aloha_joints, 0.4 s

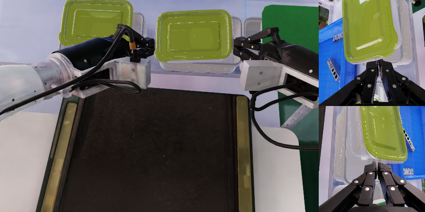R joints 98 -45 -64 74 -82 -44 -1, 644 -90 432, 62 60 -52, 63 2 78, 0. L joints -88 50 47 -81 100 51 -11, 637 66 416, 64 -60 -49, -63 -4 -77, 0. Camera 228 20 1060, 38 4 -92, 10 -100 0
[-1.527, 0.881, 0.817, -1.412, 1.751, 0.896, -0.195, 0.00, 1.708, -0.784, -1.122, 1.296, -1.424, -0.764, -0.010, 0.00]

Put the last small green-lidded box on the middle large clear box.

[-1.583, 1.036, 0.921, -1.409, 2.126, 0.903, -0.498, 0.00, 1.703, -0.909, -1.146, 1.194, -1.619, -0.722, 0.095, 0.00]
